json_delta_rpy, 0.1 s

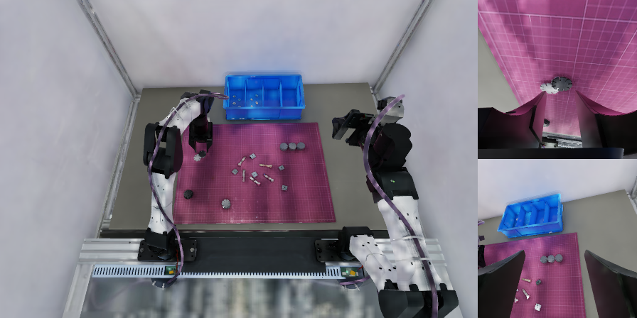R 311 -282 323, 98 7 -17, 2 -96 -28, 84. L 403 215 36, -1 11 -99, 6 -99 -11, 39. Camera -156 14 957, 48 4 -88, 1 -100 -4

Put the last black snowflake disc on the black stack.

{"left": {"position": {"x": -0.2, "y": 0.3, "z": -1.4}, "grip": 0.45}}
